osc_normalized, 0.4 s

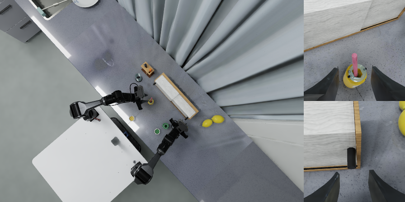R 500 -236 101, 77 0 -64, 0 -100 -1, 31. L 416 71 141, 58 -48 -66, -46 -86 22, 39. Camera 358 -55 1299, 6 7 -100, 75 -66 0

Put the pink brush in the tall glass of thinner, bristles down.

[0.001, 0.000, 0.002, -0.003, 0.000, 0.004, 0.41, 0.114, -0.078, -0.095, 0.054, 0.117, -0.029, 0.24]
